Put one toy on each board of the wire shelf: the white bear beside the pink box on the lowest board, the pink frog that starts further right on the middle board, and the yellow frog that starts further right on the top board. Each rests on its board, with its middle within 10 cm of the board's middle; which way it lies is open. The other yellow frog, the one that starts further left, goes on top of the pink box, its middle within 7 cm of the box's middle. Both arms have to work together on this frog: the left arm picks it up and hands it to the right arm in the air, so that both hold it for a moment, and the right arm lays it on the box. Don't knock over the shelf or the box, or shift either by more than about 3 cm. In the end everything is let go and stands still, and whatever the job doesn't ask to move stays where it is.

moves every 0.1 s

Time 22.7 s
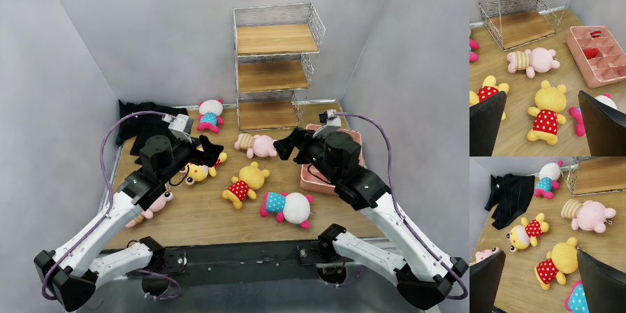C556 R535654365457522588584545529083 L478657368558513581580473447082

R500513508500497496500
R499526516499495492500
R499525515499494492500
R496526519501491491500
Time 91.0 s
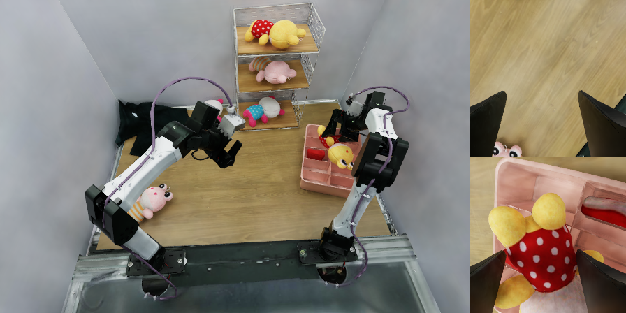C556 R596711413462578550590544501081 L488679373554574540559500419082

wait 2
R503493487
R506486474
R506484473
R505466466
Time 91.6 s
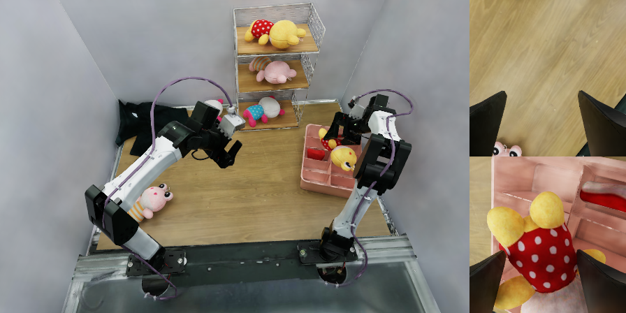C556 R597711409460578549589545501081 L488679373554574540559500419082

R500451465
R488440471
R480432481
R484445492
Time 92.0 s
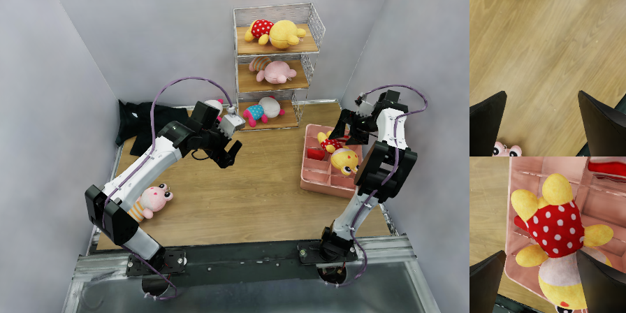C556 R596697401461578549590545500081 L488679373554574540559500419082

R489463497
R492481496
R495487497
R497486500
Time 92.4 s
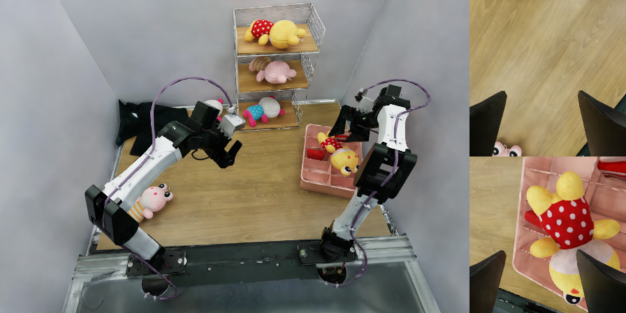C556 R595693400460579547589545500081 L488679373554574540559500419082

R498486501502501498500
R499486502503501498500
R500487502503501497500
R501490501502501498500
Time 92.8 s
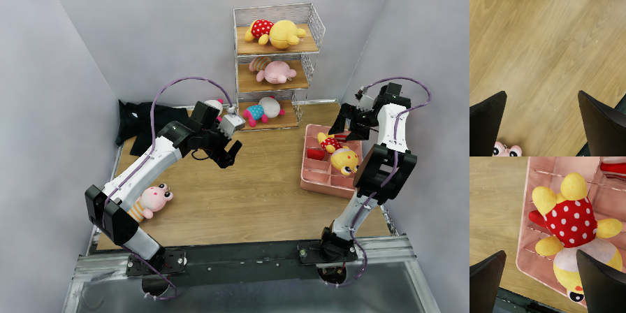C556 R594690400461578549589545500081 L488679373554574540559500419082

R501495501
R502500501
R501504500
R501504500
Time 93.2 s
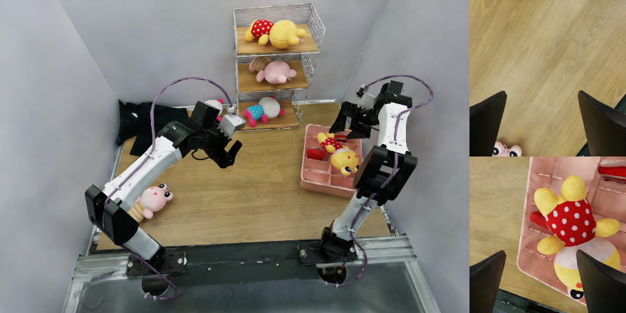C556 R594689400462578550590544500081 L488679373554574540559500419082

R501504500
R500504500
R500504500
R500504500
R500503500
R500503500
R500503500
R500503500
R500503500
R500503500
R500503500
R500503500
hold
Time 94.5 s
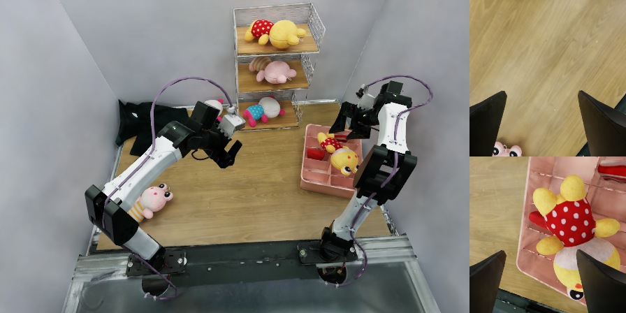C556 R594689400462578549590544500081 L488679373554574540559500419082

hold
hold
hold
hold
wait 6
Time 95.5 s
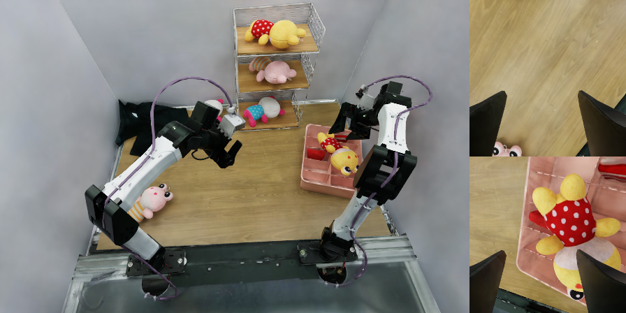C556 R594690400462578549590544500081 L488679373554574540559500419082

hold
hold
hold
hold
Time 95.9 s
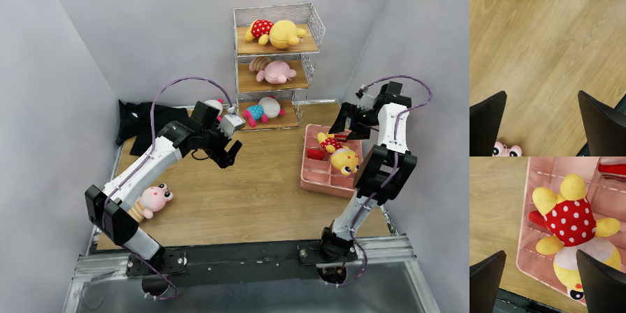C556 R594690400462578549590544500081 L488679373554574540559500419082

done
